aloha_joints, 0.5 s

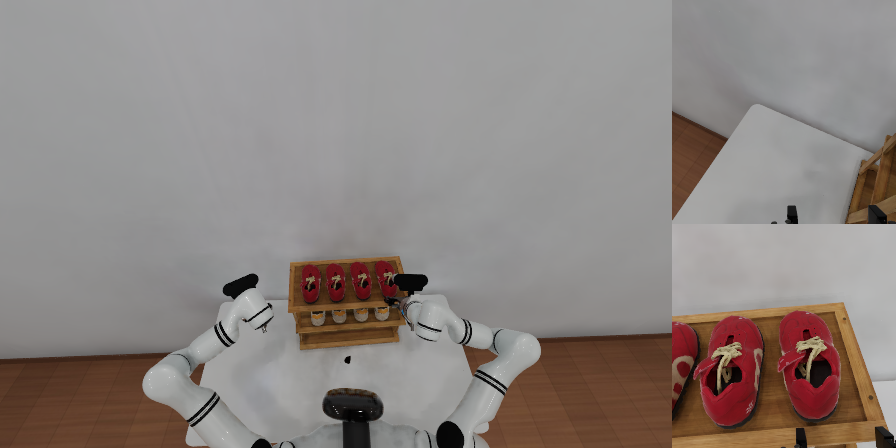R joints 76 47 -109 -111 81 96 -284, 426 -198 451, 64 -1 -77, -2 -100 -1, 61. L joints -86 -35 129 96 -95 -98 -79, 403 283 460, 45 22 -86, 44 -90 0, 61. Camera -85 46 1366, 70 -4 -72, -6 -100 -1
[-1.509, -0.613, 2.255, 1.667, -1.656, -1.713, -1.378, 0.99, 1.318, 0.816, -1.904, -1.938, 1.414, 1.681, -4.950, 0.99]

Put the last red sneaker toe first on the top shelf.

[-1.509, -0.613, 2.255, 1.667, -1.656, -1.713, -1.378, 1.00, 0.967, 0.497, -1.696, -2.069, 1.542, 1.704, -4.841, 1.00]
